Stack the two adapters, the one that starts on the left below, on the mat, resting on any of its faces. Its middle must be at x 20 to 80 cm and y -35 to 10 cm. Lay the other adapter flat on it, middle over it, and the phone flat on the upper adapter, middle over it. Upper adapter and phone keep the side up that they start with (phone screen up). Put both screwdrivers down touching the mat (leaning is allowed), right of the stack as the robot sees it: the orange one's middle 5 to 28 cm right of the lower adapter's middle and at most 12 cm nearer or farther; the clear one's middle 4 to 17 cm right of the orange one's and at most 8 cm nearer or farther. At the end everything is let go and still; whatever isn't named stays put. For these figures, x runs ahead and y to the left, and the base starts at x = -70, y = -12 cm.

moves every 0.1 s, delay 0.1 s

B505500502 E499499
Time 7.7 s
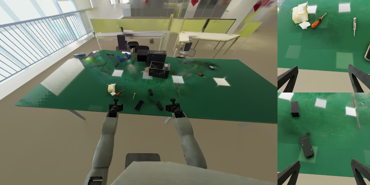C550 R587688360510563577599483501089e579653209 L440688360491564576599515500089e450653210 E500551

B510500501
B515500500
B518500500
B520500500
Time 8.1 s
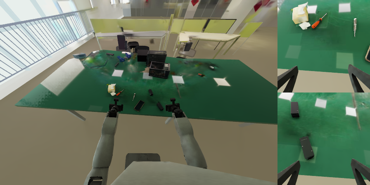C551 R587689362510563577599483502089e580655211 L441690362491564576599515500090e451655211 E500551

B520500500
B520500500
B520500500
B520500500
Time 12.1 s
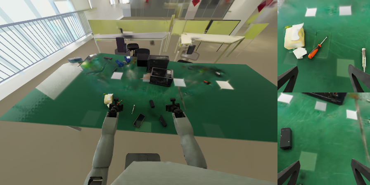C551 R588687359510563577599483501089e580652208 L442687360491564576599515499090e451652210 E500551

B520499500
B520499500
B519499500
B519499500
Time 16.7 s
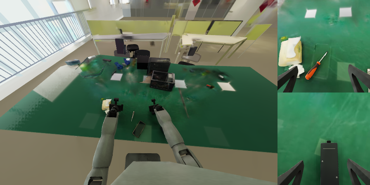C551 R539721365486582556597501523076e562651230 L437689355491564576599515500090e447654205 E500551

R502505500
hold
hold
hold
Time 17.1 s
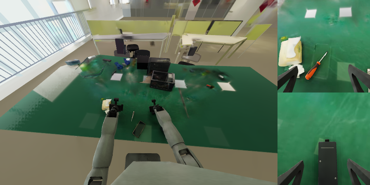C551 R540723365487582556597500523076e562651230 L437689355491564576599515500090e446654205 E500551

R504512499 L492510502497507499469
R506525497500501500500 L485520503495514498469
R506534495499501500495 L472527503493516500483
R503533496499501500495 L463523505494515501500
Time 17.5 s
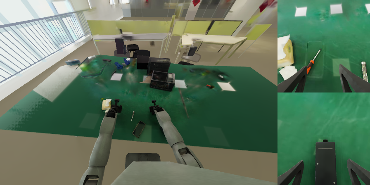C551 R541728365487581557598500522075e562651232 L437696354504568573599510486057e438652206 E500551

R500522498499500500489 L470521507494516500500
R497509502499500500492 L476522507494517500500
R497500504500500501460 L475523506493516501500
R497498503501500501460 L475523506493516500500
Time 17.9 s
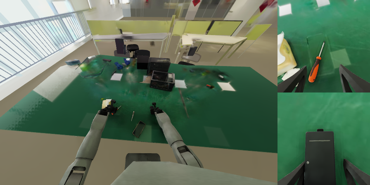C551 R543737363488583555598500522056e562650234 L427706355520575563592507462058e419647214 E500551

R498499501501500500460 L476524507493516500500
R499500499500500500460e506500500 L474524508493515501500
R499499500500500500460e506500501 L479525508495512502500
R499500500500500500460 L485525508497509501500
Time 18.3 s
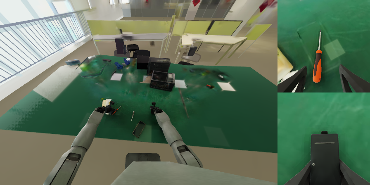C551 R542737364488582556598500522043e562650234 L420718356534581548581501442058e409641226 E500551

L493515505498504500500
R500495500 L499510502
R501491500 L502509500
R500484500 L503507500
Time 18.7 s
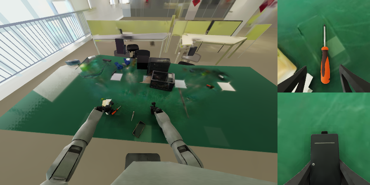C551 R541736364487582555598500522043e563650234 L416724358536582545578500438058e408639233 E500551

R500481501 L503504499
R501482502 L502499501
R501486502 L501498502
R501489501
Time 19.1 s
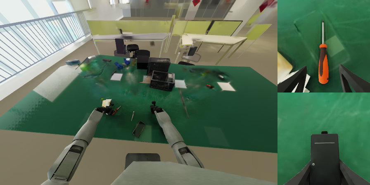C551 R541730364487583555597500522043e563651232 L416726357536582544578499438058e409639233 E500551

R501490500
R501490501e508500498
R501490501e509500498
R502490501
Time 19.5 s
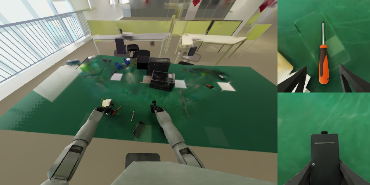C551 R541727363487583555598501522043e564651231 L416726357536582544578499438058e409639233 E500551

R501491502
R500495501
hold
hold
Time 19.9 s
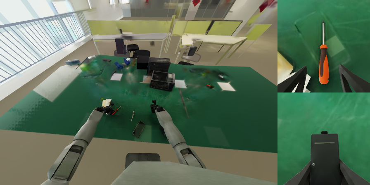C551 R541725364487582555598500522043e566651231 L416726357536582544578499438058e409639233 E500551

hold
hold
hold
hold
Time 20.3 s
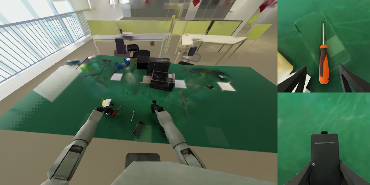C551 R542725364488582555598500522043e566651230 L416726357536582544578499438058e410639234 E500551

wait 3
L502513501
L504526502501500501500
L505530501500499500495
L506528499499500499495
L502518499499500500489
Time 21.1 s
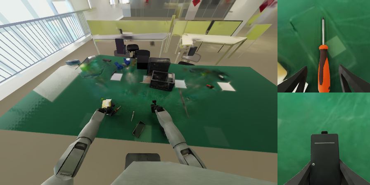C551 R542725364488582555598500522043e566651230 L418735358536582545578500437055e414640237 E500551

L499508502500499500492
L500501502501499500460
L499499502500500500460
L498500500500500500470
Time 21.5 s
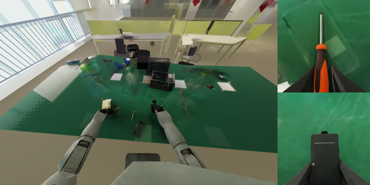C551 R542725364488582555598500522043e566651230 L419738358535582545578501438026e416640240 E500551

L498500500500500500479
L499500499500500500479
L499500499500500500479
L499496499
L499491499
L499474500
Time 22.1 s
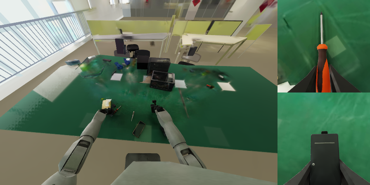C551 R542725364488582555598500522043e566651230 L419737358535582545578501437023e416640239 E500551

L497458499
L494470499
L494489498
L496503496
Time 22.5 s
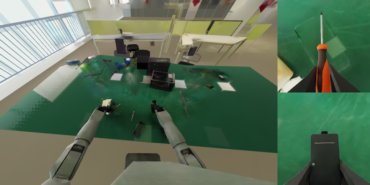C551 R542725364488582555598500522043e566651230 L418725359535582546578502437023e411640234 E500551

L502502498
L502501498
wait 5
R487500502500502500490
R475500503500504500490
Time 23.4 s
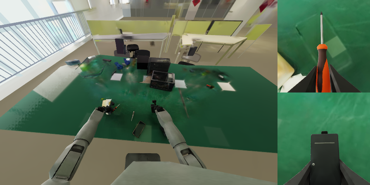C551 R542725364489582556598499521043e565651231 L417726358535582546578502438023e410639234 E500551

R463500504500504501490
R453498504500503503490
R457498505500503502490
R462498506501504501490e478495510
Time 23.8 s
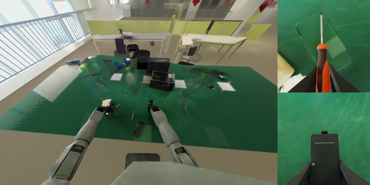C551 R531726365492583556599499516043e556650232 L417726358535582546578501438023e410639234 E500551

R464500506501504501490e482494511
R464501506500503501490
R467504505500504500490
R466505505500504501490
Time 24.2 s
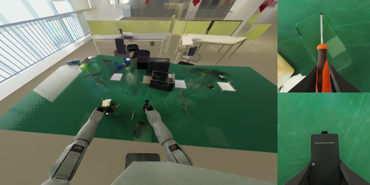C551 R519727367495583556600499510043e549648236 L417726358535582546578501438023e410639234 E500551

R473503503e491494511
R483507502e501496511
R494511504
R505514504
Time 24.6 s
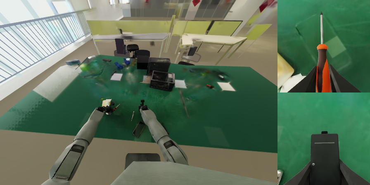C551 R507729367494582557600502508043e543646240 L417726358535582546578501438023e410639234 E500551

R501512501500501499490
R496507501
R497505502e507498508
R495504502e509498509
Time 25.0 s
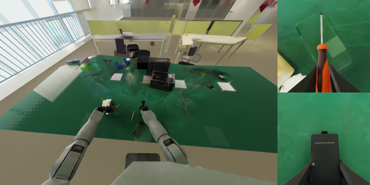C551 R509734367497583556600500506043e544645243 L417726358535582546578501438023e410639234 E500551

R499505503
R506504504
R504505502
R500504501
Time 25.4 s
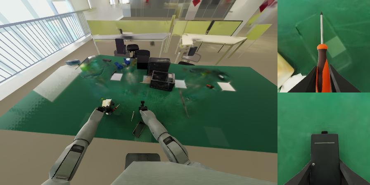C551 R508736368496582556600500506043e545645245 L417726358535582546578501438023e410639234 E500551

R499502501e505499504
Re505500504
hold
R504500502
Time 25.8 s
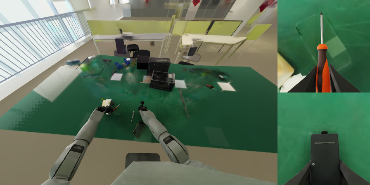C551 R507736367496583556600501507043e546644246 L417726358535582546578501438023e410639234 E500551

R503500502
hold
hold
hold
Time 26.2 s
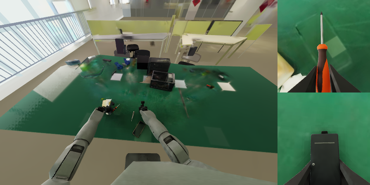C551 R508737368496582557600500506043e547644246 L417726358535582546578501438023e411640233 E500551

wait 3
R500500500500500500519 L514500499500498500490
R500500500500500500519 L527500498500496500490
R499485500500500500533 L539501496500495499490
R500472498499500500519 L543502494499495498490
R506469492499500501509e521511481 L540502494499495498490
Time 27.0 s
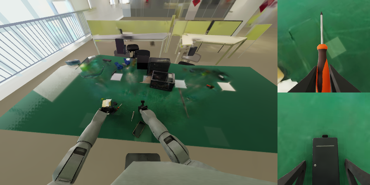C551 R508731369496582557600500507071e548645245 L428726358532582547582502442023e415642230 E500551

R513477482498499500500e528512477 L535500496500495499490
R526488474498497499500 L534499497501495500490
R532497469497497499500 L535499497501494500490
R531502465496497499500 L537500496500495499490
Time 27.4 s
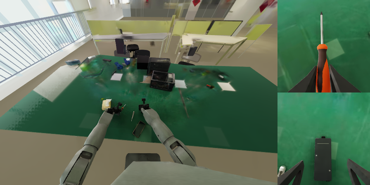C551 R511719365494582558600500509076e557649237 L441726356528582550586501449023e423647226 E500551

R529503465496496499500 L539501495499495499490
R527501467496496500500 L537500496500495499490
R527502468496496499500 L537499497501495499490
R528502468497496499500e540501478 L536500496500495499490
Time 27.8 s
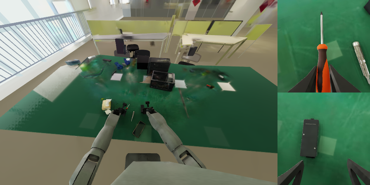C551 R522718354492584554599500515076e569652227 L456726355525582551589501455023e433650223 E500551

R528502467497496500500e543499478 L536501496500494500490
R532502468496496499500 L536500497500495500490
R533502468496497498500 L537500496500495499490
R528502467497496499500 L537499496500495499490
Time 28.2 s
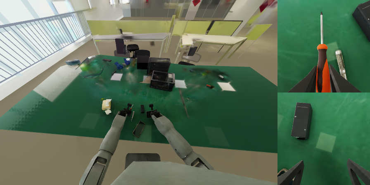C551 R532717343490586551598500520076e583652219 L470726353521582553593501462023e444652220 E500551

R525502466497496499500e542492481 L536500496500495499490
R528503466496496499500e545489484 L537500496500495499490
R532501469496496498500 L536500497500494500490
R534499472497496498500 L536499496500494500490
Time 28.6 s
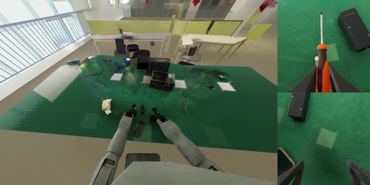C551 R540716331487587547597501525076e597649211 L483726352518582555595500469023e457653218 E500551

R529500468497496499500 L538499496500495499490
R527501465496496499500e543481485 L538500495500495499490
R527503465496496499500e545478488 L536501496500495499490
R532501468497496497500 L537501496499495499490e521497501
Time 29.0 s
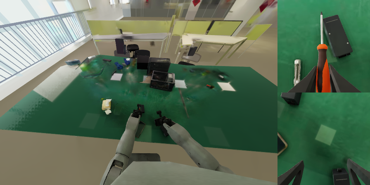C551 R549715320484589543595502531076e610644205 L497725351514581557597500476023e469653217 E500551

R525499483499498497500e527485493 L523501497499497500490e504499503
R519502479498497499500e526484494 L522500498500498500490
R508502484498498500500e516489496 L505500503501497501490e499500504
R516502481498498499500 L515498503501496500490
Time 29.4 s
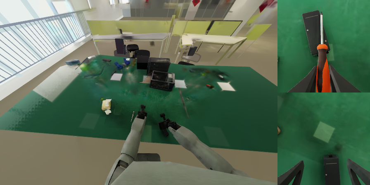C551 R557714313485590542594500535076e622637203 L508727347511583555598500481023e474652216 E500551

R514504486e515489496 L514496503e500499505
R509504489e510493498 L507497503e494500505
R513505484497498500500 L516499501501498500490
R510503488e513490497 L505500503501497502490e499499506
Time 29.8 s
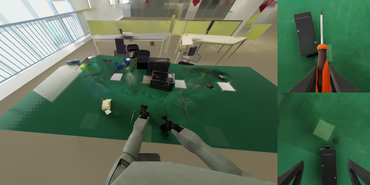C551 R561715308485590540593500536076e628633201 L515726347511582556599498484023e475652217 E500551

R509503491e509493498 L503499503e491501507
R511513489499499498500 L517498502501499499490
R507513490e506495499 L507498505502498501490e499499507
R504509491e504497499 L503498504e493500507
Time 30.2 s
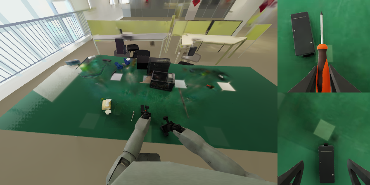C551 R563716306484590540593500538076e631631201 L518727347508582556599500487023e474652219 E500551

R511513490498499499500 L516500501500498500490
R509511493e505495500 L507500503501497501490e500499507
R509512494 L517502502501496500490e506497509
R504507497e502498502 L516500502e500498509
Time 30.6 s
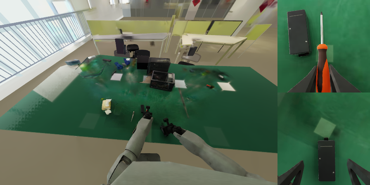C551 R565720303483591538592501539076e633630201 L523728346506582556600500490023e475652221 E500551

R502506500 L513502503501497501490
R502506500 L513502502
R503505498 L511507503
R500503497 L511511502500499500490e500497513
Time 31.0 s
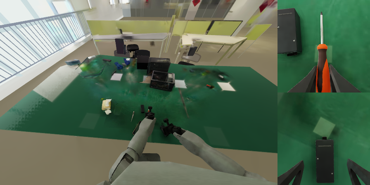C551 R566722303484591538592500539076e633630202 L528729346504582557600500493023e477651224 E500551

R500502497e506495506 L507510503e497498514
R500503497e507494507 L504508504
R504501500 L496506506502498501490
R505499503 L498505505
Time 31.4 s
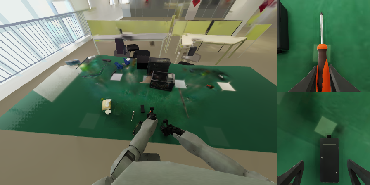C551 R565723302483591537592501539076e634629203 L533734345505582557600499493023e478650227 E500551

L498506503e492499510
R499502497 L499506503e490499512
R500502497e506495507 L498502505
Re507494508 L492501508
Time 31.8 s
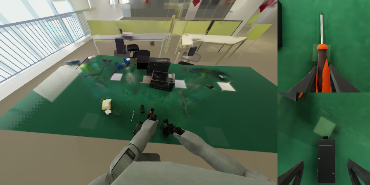C551 R565723302484591537592500539076e634628203 L534737344505583556600498494023e477650229 E500551

R502498503 L494503505
R502498504 L496502504
R498501499 L497500503e494500505
R497502497 L498499503e494500505
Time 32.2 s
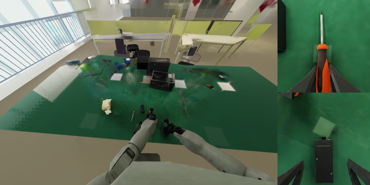C551 R566722303484591538592500539076e636627205 L532738345503582557600499495023e476650230 E500551

R499501498 L497498504
L496499504
L497499503
L498499503
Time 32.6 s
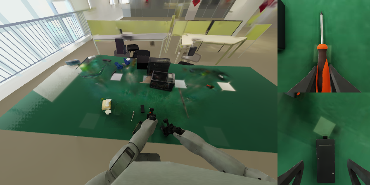C551 R566723303484591537592500539076e636627205 L533738345504582557600499495023e475650231 E500551

L498499502
L498499501
L499500500
hold
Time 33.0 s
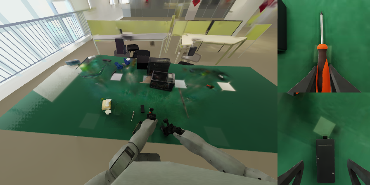C551 R566723303484591537592500539076e636627205 L532738345503582557600500495023e475650231 E500551

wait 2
L501500500500500500521
L501500500500500500521
L500500500500500500518
hold
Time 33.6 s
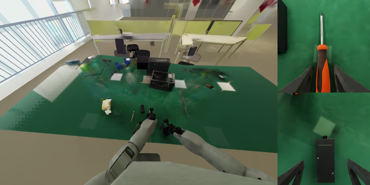C551 R566723303484591537592500539076e636627205 L532738346503582557600500495040e475650231 E500551

hold
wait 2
L500487500500500500507
L500473500499500500507
L495469494500502500540
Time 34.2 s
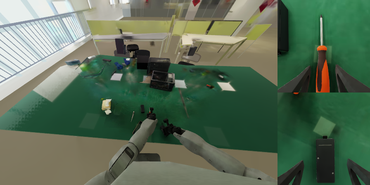C551 R566723303484591537592500539076e636627205 L532734346503582557600500495046e474650230 E500551

L489475486500504499540
L478488475499507500529
L473497469498508501510e454507477
L472500468498509502500e451505479
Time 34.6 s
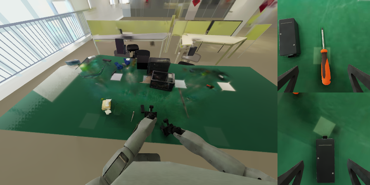C551 R566723303484591537592500539076e636627205 L529722343508581559599498488088e465652224 E500551

L471499471499510502500
L473497474500509501500
L472498473500509501500
L474500470499510501500
